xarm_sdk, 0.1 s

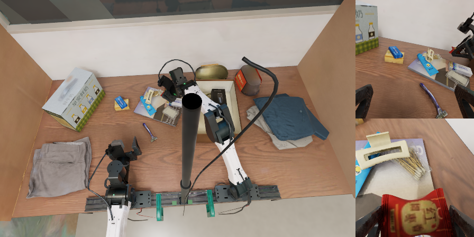R 545 51 106, 45 45 -77, 82 -56 15, 71. L 239 250 173, 99 1 -16, 4 -98 19, 94. Camera -104 18 1007, 47 -2 -88, -6 -100 -2
right.set_servo_cartesian([544.7, 50.9, 106.2, 168.8, -38.5, 62.7])
right.set_gripper_position(645)
left.set_servo_cartesian([238.9, 249.9, 172.6, 129.3, -75.7, 52.3])
left.set_gripper_position(850)

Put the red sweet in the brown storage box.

right.set_servo_cartesian([528.7, 12.5, 151.6, 168.7, -39.8, 54.1])
right.set_gripper_position(606)
